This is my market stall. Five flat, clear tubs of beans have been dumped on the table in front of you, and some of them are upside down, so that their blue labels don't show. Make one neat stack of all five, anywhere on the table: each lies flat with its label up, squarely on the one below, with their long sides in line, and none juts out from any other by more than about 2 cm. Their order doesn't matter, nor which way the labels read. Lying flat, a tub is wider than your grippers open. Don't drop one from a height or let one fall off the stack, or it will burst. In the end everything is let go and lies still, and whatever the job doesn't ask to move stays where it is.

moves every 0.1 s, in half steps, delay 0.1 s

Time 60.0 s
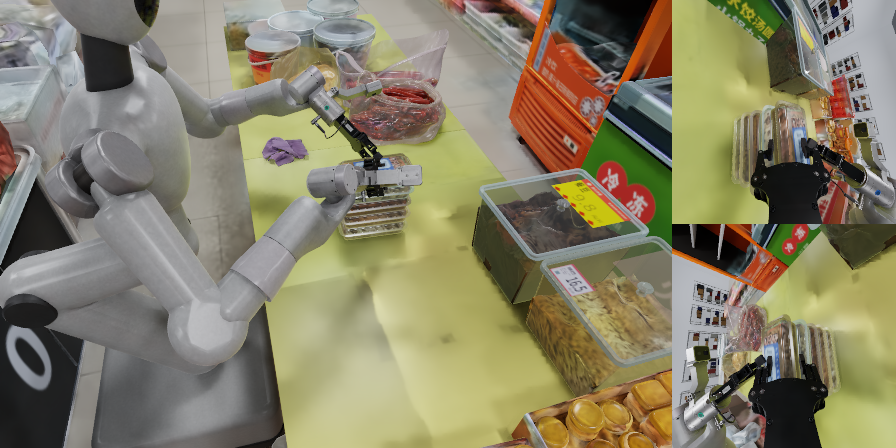C545 R523673466546552572511577437049e445659356 L519672484568552448511423437051e403668534

R508482462 L494480544
R509488449 L486490556
R508494432 L479496569
R506494422 L476494577
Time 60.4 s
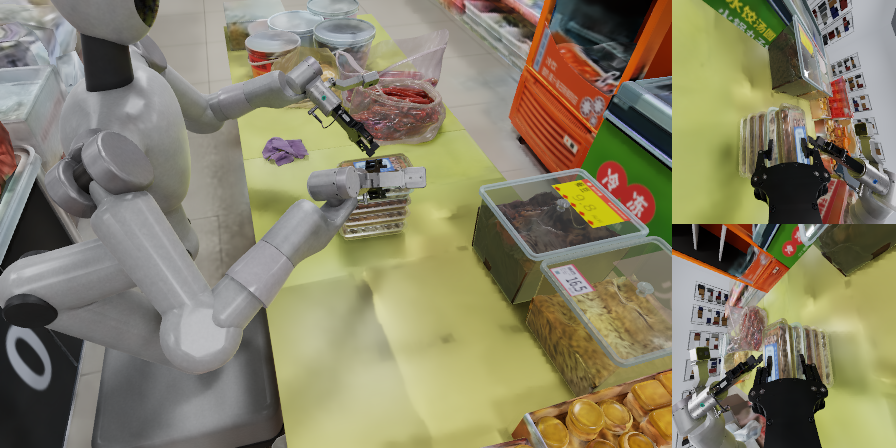C545 R524669459546552572512577438049e443656351 L516669492568552448511423437051e401667538

R506496422 L478494576
R508498425 L479494574
R506500446e477494475 L485496554
R504502462e482502488 L492498538
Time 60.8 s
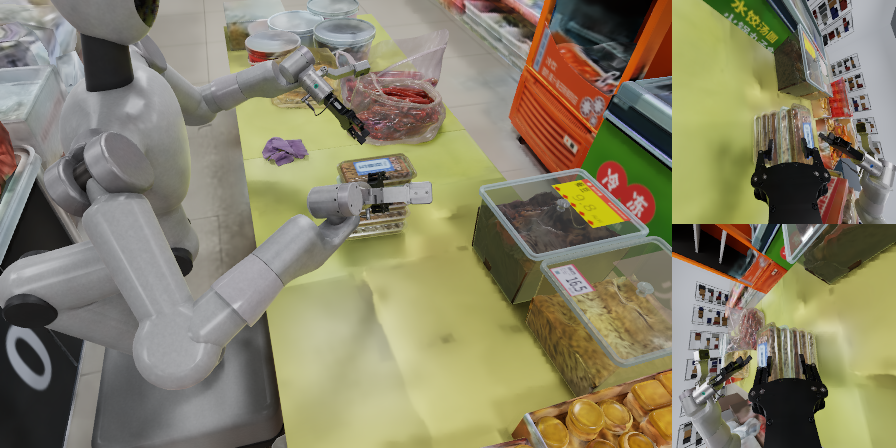C545 R524668445546552572512577438049e438652343 L512668504568552448511423437051e395664544

R501504482 L496500521e487488516
R502502490 L500502515e491490515
R502500495 L501502513
R502500495 L502500510
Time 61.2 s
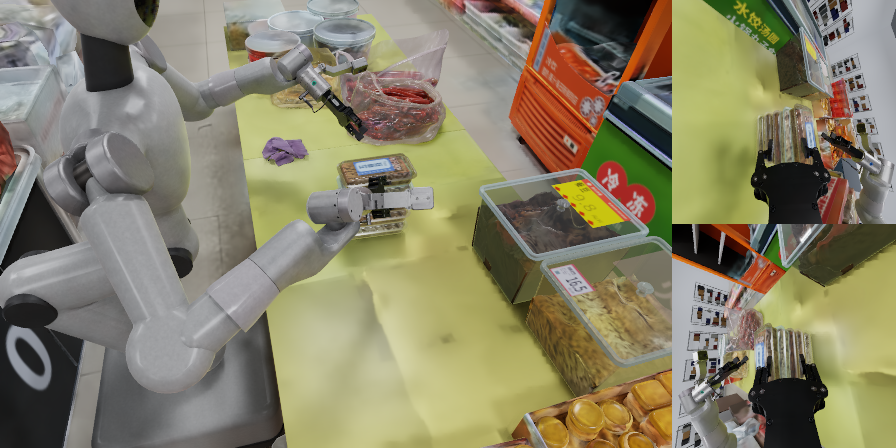C545 R524668443546552572511577437049e436652341 L510667506568552448511423437051e393662547

R502500495 L502500510
R504500494 L502500510
R503500497 L501500508
L502498506
hold
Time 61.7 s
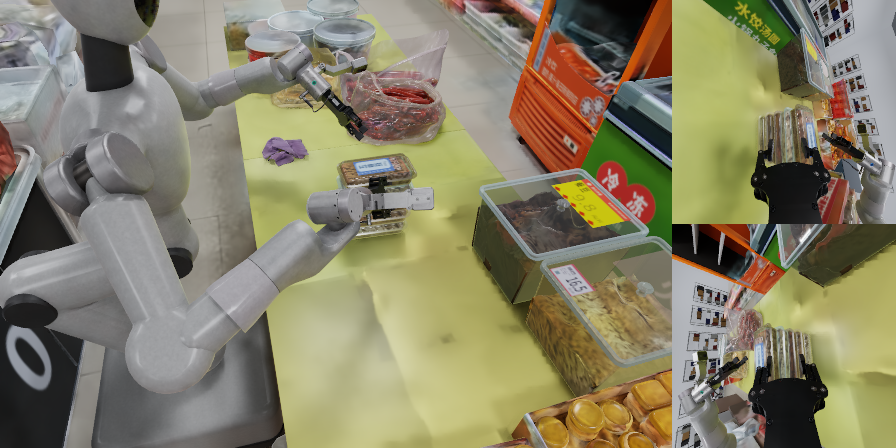C545 R525668442546552572511577437049e436652341 L511668507568552449511423437051e393662547

hold
hold
hold
hold
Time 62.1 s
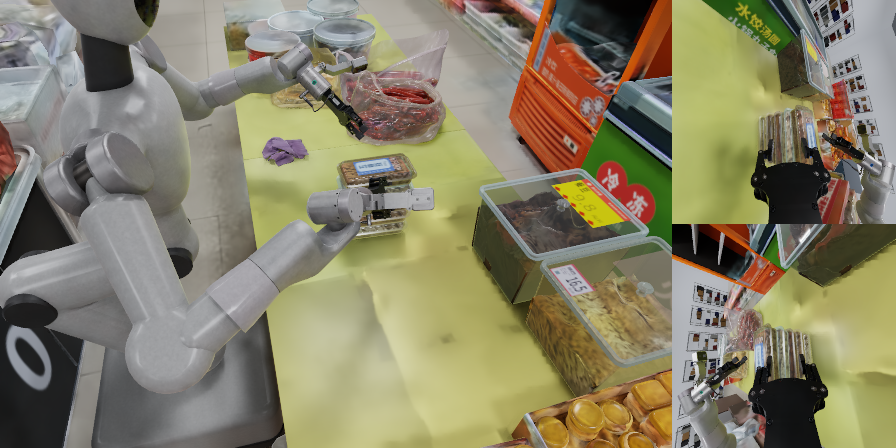C545 R525668442546552572511577437049e436652341 L511667508568552449511423437051e393662547

hold
hold
hold
hold
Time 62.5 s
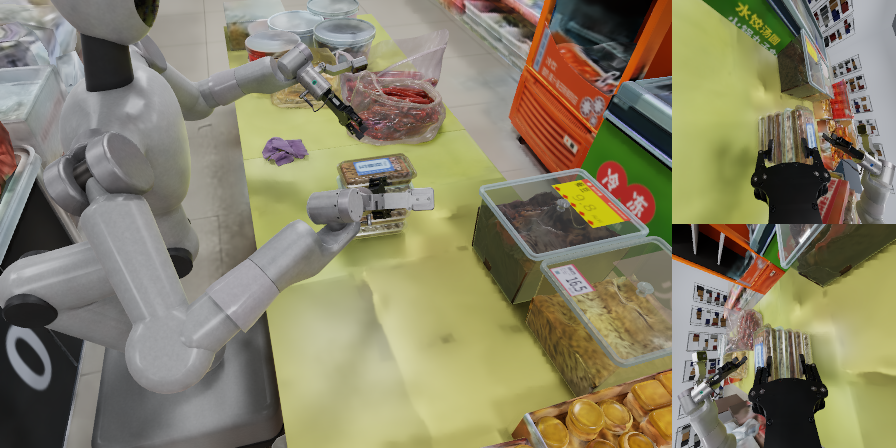C545 R525668442546552572511577437049e436652341 L511667508568552449511423437051e393662547

hold
hold
hold
hold
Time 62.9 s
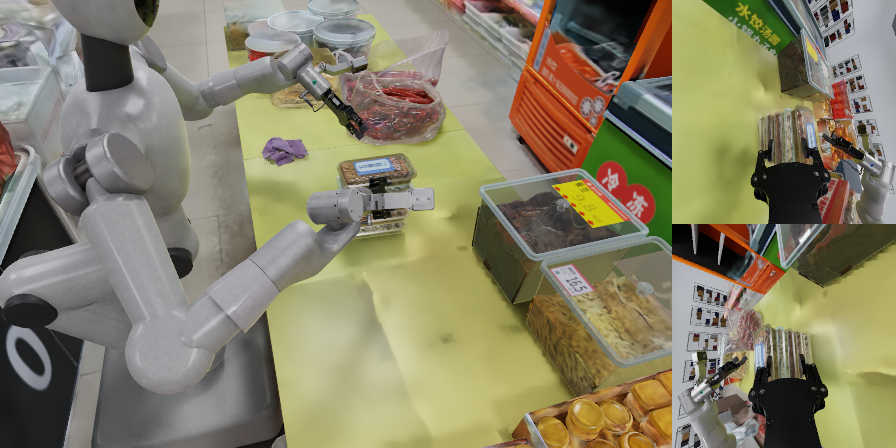C545 R525668442546552572511577437049e436652341 L511667508568552449512423437051e393662547

done
